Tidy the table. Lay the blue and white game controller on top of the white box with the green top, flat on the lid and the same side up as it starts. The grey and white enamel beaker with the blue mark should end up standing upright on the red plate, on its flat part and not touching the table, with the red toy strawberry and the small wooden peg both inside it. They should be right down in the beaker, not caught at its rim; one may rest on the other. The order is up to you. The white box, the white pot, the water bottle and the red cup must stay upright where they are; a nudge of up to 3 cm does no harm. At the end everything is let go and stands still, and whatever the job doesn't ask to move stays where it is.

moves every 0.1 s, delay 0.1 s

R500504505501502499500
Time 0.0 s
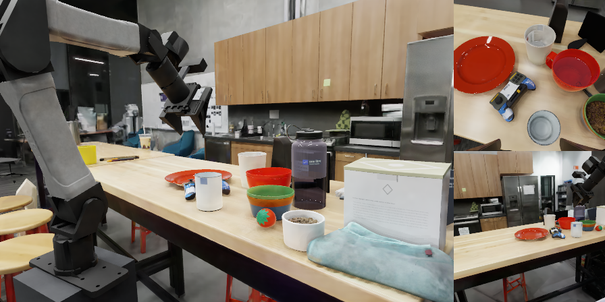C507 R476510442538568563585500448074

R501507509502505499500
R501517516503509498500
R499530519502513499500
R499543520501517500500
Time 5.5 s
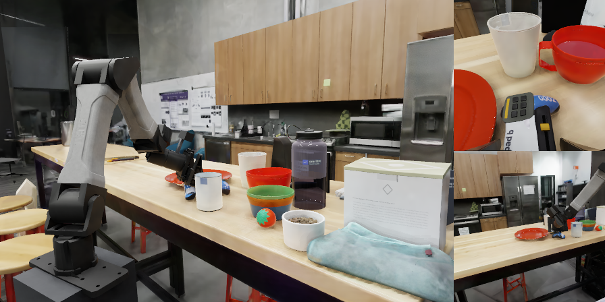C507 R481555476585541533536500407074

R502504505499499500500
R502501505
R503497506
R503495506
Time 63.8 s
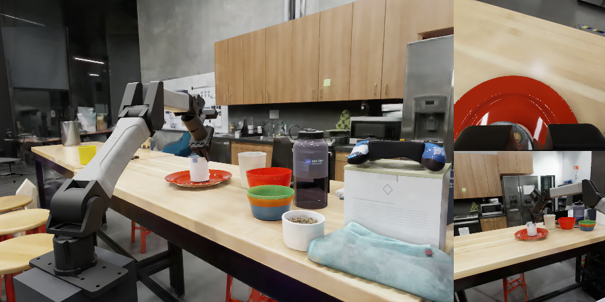C507 R479542520530571563591497459005

R500503500
R500503500
R500503500
R499503499
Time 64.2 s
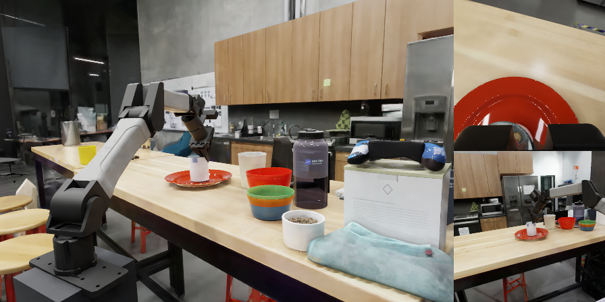C507 R479542520530571563591498458005

R499503499
R499503499
R499503499
R499503499
R499502499
R499501499
R499500499
R499500499499500500524
R499500499499500500524
R499500500500500500521
R501497501
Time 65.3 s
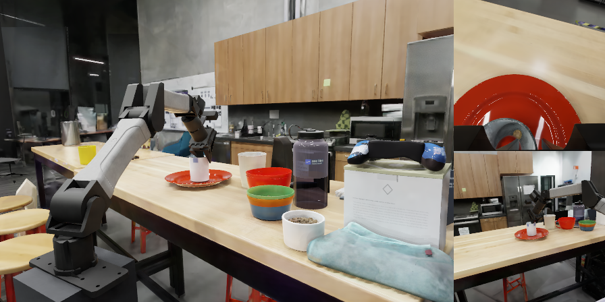C507 R479543520530572563591499458029

R502494501
R502494500
R502495501
R502495501
R501490500
R501486500502500499500
R501477501504500499500
R500470500505500498500
R499459497507500498500
R497449493508500497500
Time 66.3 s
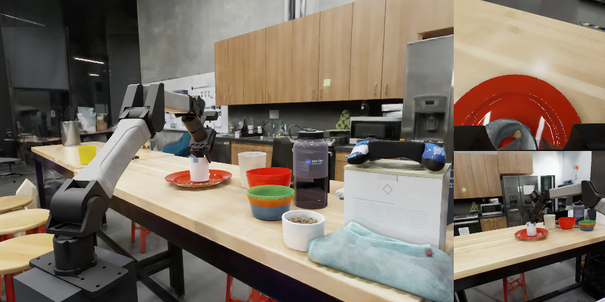C507 R479543520529572563591499458028

R494442484508500498500
R491441477507500498500
R489447473505500498500
R487455471504500499500
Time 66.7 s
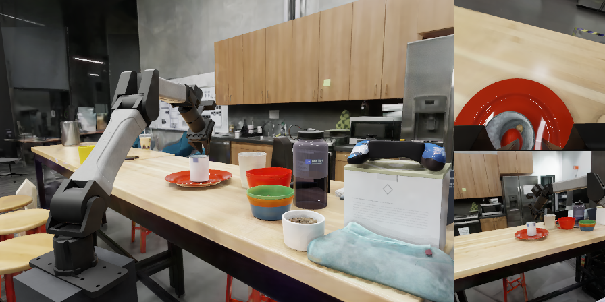C507 R478532516530569566591500458028

R489469480503500499540
R492479488502500499540
R494487494501500499532
R495490494501500499511
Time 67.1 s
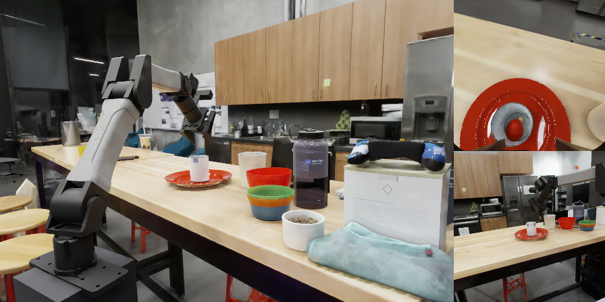C507 R476524511531567568591500459069

R496490494
R496490494
R497486496
R499485497
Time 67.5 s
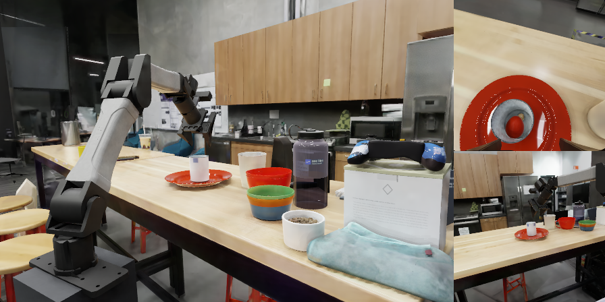C507 R475525510530568567591500459074

R500490498
R501498499
R501505500
R500507500
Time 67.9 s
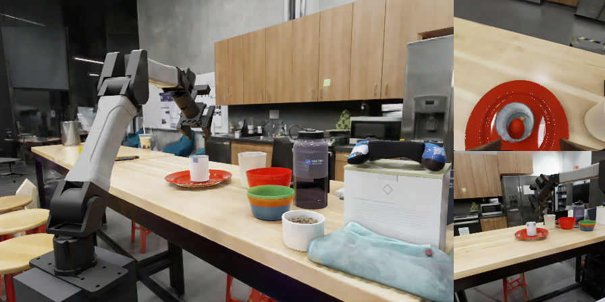C507 R475520510531565569591500459074

R500507500
R500506500
R500505501
R500504501
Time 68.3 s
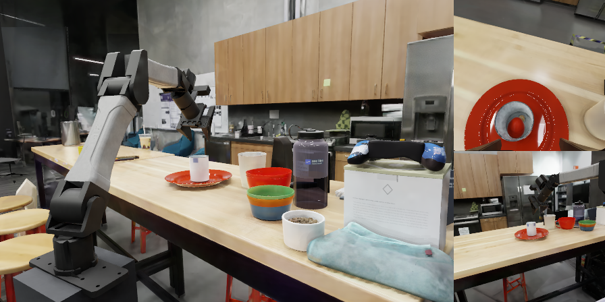C507 R475521509531565569591500458074

R500504501
R500504501
R500504501
R500504501
R500504501
R500504501
R500503501
R500503501
R500503501
R500503501
R500503501
R500503501
R500502501
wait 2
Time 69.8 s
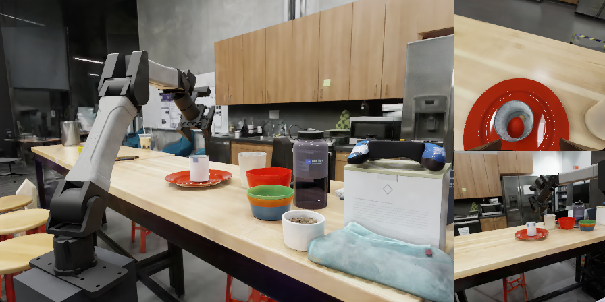C507 R475522510531566568591500458074

hold
R500498500
hold
hold
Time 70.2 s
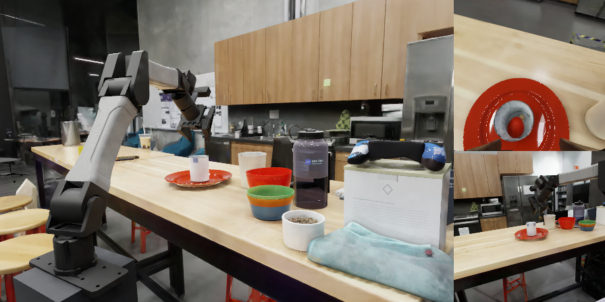C507 R475522510531566568591500458074

done
